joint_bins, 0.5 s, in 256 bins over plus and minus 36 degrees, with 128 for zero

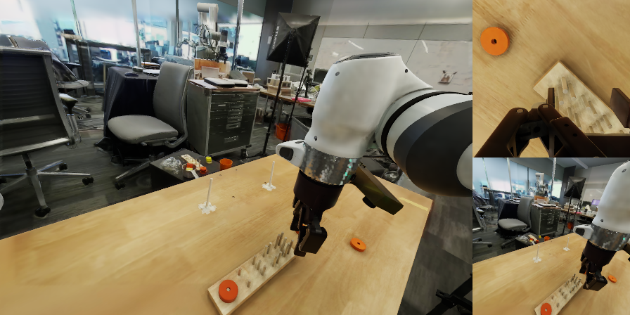R joints 4 26 22 -125 -20 147 -4, 500 249 81, 0 -2 -100, -69 72 -1, 61. Camera 380 560 399, 67 -60 -45, -61 -78 12

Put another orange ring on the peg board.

88 98 122 80 145 151 73 175
